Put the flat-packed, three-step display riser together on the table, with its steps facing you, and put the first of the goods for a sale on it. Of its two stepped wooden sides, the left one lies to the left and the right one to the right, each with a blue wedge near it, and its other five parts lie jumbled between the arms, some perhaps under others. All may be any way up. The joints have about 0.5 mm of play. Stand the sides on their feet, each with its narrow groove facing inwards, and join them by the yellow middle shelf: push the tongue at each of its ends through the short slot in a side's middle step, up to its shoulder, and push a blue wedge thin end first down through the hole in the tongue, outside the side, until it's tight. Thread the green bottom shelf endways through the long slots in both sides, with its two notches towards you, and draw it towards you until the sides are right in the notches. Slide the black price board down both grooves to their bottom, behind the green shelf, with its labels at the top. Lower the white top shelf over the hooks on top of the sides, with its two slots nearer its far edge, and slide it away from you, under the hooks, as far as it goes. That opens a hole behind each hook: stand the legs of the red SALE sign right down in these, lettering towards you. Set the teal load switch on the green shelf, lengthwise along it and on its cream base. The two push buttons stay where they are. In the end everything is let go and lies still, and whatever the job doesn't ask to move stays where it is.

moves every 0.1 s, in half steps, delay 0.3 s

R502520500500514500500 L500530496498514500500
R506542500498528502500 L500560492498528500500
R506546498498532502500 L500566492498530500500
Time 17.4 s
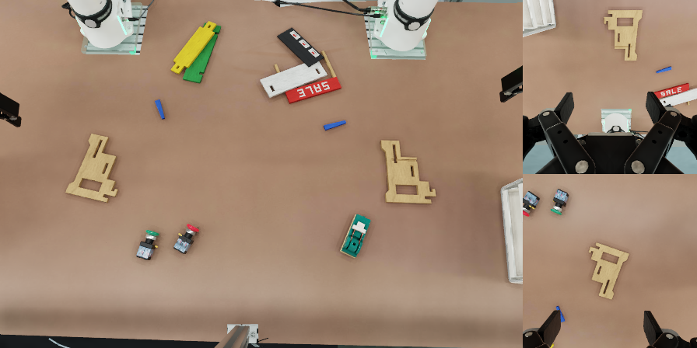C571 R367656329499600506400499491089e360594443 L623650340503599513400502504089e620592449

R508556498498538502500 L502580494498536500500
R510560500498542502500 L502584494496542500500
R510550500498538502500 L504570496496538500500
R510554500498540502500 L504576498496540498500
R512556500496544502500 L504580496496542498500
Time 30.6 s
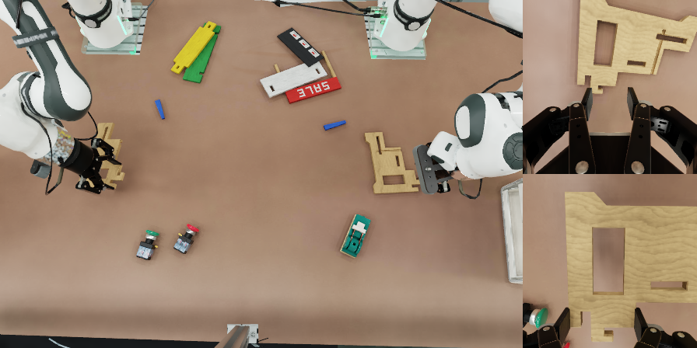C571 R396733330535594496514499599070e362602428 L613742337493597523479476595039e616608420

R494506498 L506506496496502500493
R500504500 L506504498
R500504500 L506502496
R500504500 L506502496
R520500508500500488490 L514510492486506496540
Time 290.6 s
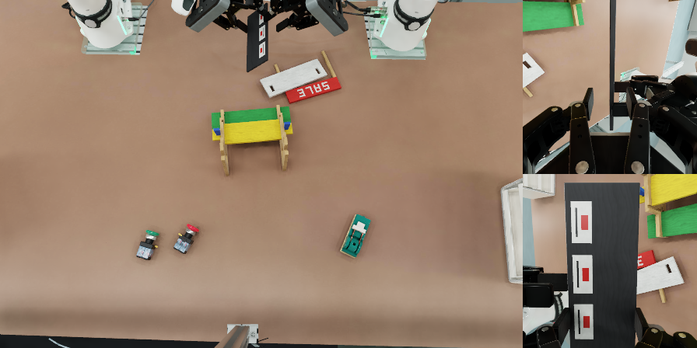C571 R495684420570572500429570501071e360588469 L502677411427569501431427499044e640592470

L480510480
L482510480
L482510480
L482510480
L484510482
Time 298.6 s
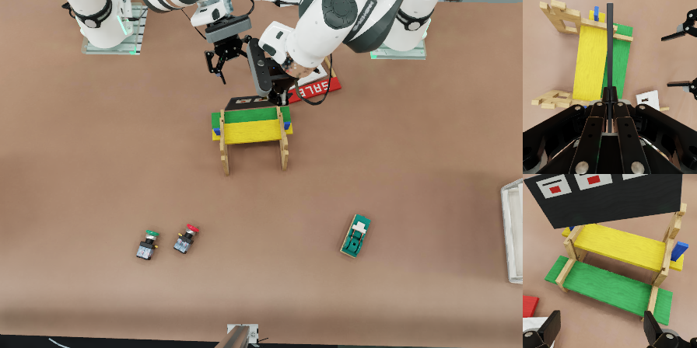C571 R480726402528576442410500457089e383594458 L498703375468594508477484596006e591596454

R520494482492500494500 L478522498486510470494
R516496482494502494500 L486520496488508470494
R514500486496502494500 L494522494490504476494
R510506492 L502522490492500482494
R506508496 L510524486494498488494
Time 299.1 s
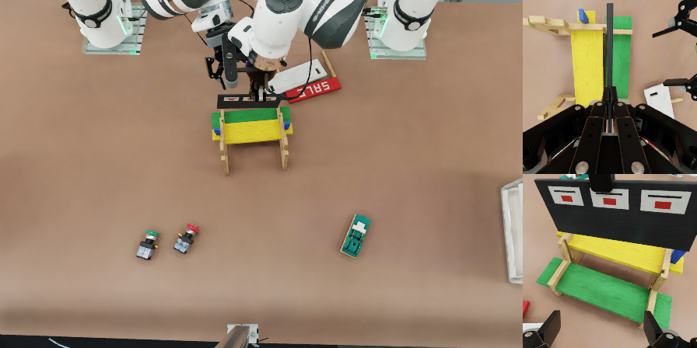C571 R481728400528574439410499457089e386595456 L491707378485599503490495599006e581601455

R502506498 L518522486496496490494
L518518488496496492494
L516516488496496492494
R498496502 L514516488496496494494
R498496502 L512512488496496494494
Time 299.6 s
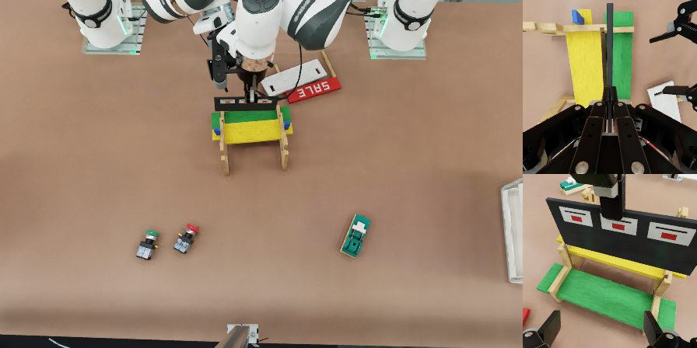C571 R482729398529572437409500458089e387596455 L488712378491600501493498600006e576604455

R498496502 L512508486496496496494
R498496500 L512502486496496496494
R498496500 L510500486496496496494
R498496500 L510500486496496496494
R498496500 L512500486496496496494
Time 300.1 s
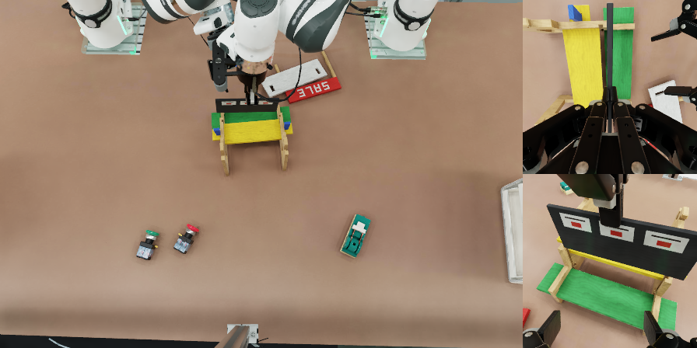C571 R482729398529572437409500458089e388596454 L489714379493600502493498600006e575605455

R498496500 L512500486496496496494
R498496500 L508500490
R498496500 L504500496
R498496500
R498496500
R498496500
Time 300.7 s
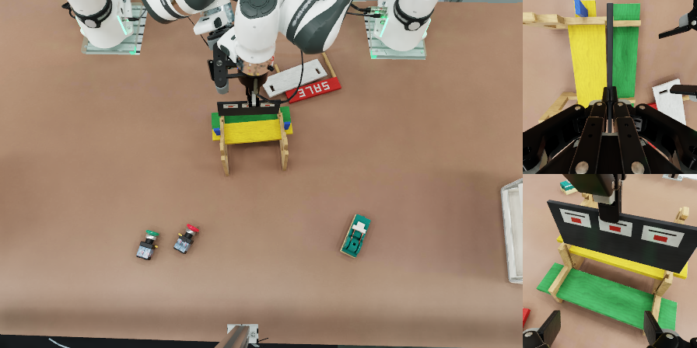C571 R482729398529572437409500458089e388596454 L490714377494600500492500600006e575605454

R498496500
hold
hold
R496500502
R496502502
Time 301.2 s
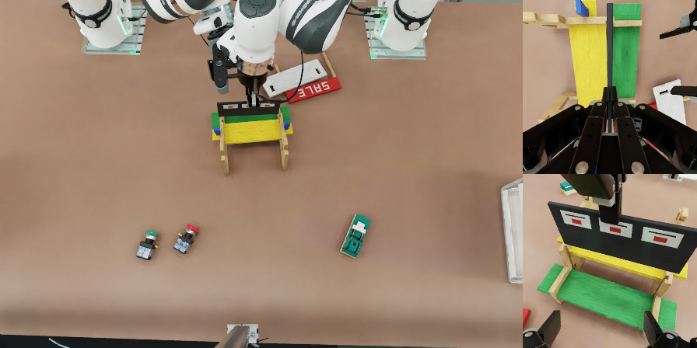C571 R482729398530572437409500458089e388596455 L490714377495600499491500600006e575605454

R496502502
R496502502
R496502502
R496502502
R496502502
R496502502
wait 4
L504504500
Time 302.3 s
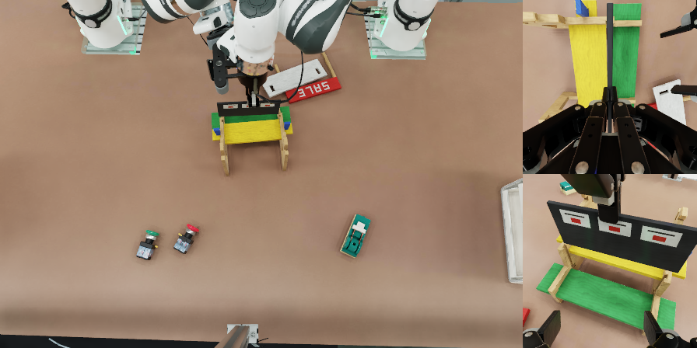C571 R482729398529572437409500458089e387596455 L490714377495600499491500600006e575605454

L506508498502498500494
L508510498
L508512498
L508514498
L506514496
L506512496
L504512496
L504510498
L502508498
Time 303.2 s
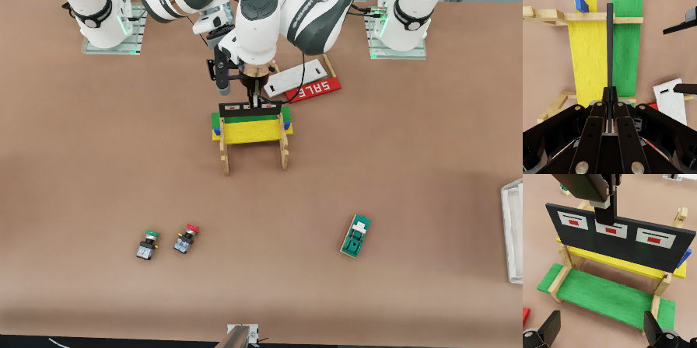C571 R482729398529572437409500458089e387596455 L491715376495600500491500600006e575605454

L500508498
L500506498
L500506498
L500506498
L498506500
L496504500
L496504502
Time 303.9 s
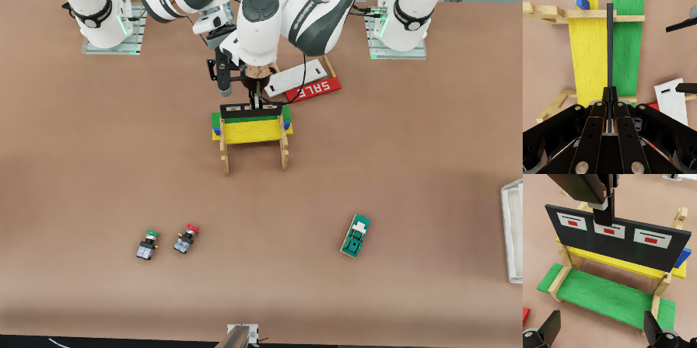C571 R482729398529572437409500458089e387596455 L492716376495600500490500600006e575605454

L494502502
L496502500
L496502500
hold
hold
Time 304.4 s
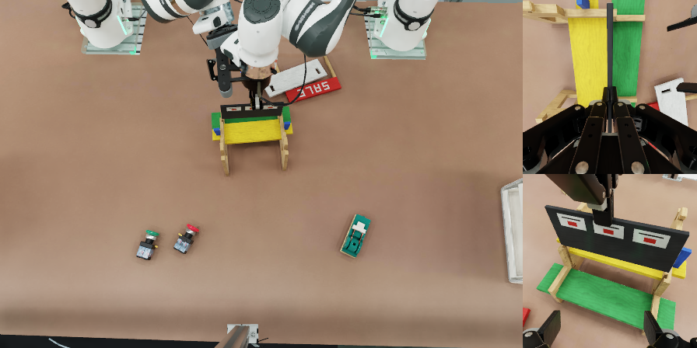C571 R482729398529572437409500458089e387596455 L492716376495600500490499600006e575605454

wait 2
L496502500500504500494
L494500504500510500494
L494500504500508500494
L496500502
hold
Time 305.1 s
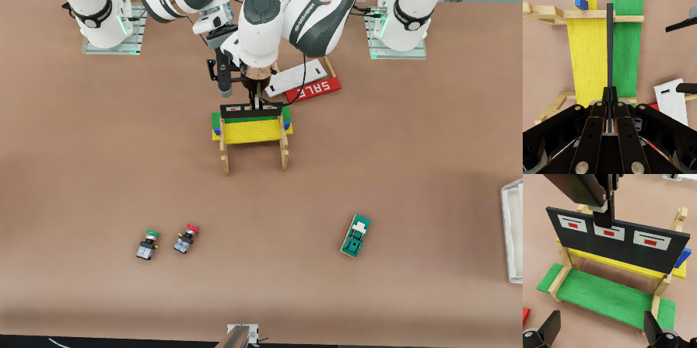C571 R482729398529572437409500458089e387596455 L492717376495600500491499600006e575605454

L498502498
L500504496
L498504498
L498508498
L498512498
L498510498
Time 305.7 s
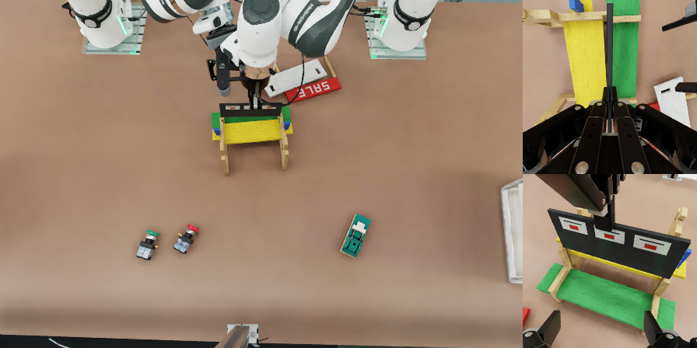C571 R482729398529572437409500458089e387596455 L491717377494600501494499600006e575605454

L500508500
hold
hold
hold
hold
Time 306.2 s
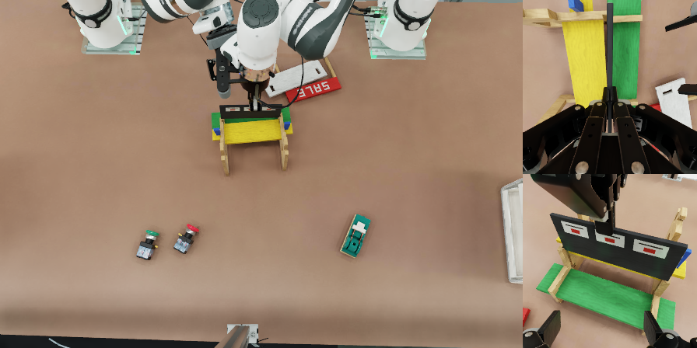C571 R482729398529572437409500458089e387596455 L491719377495600501494499600006e574606453

L504496498500496502494
L508496496500490502494
L510496496500490500494
L512496498500492500494
L514496500
L514496500
L514498502
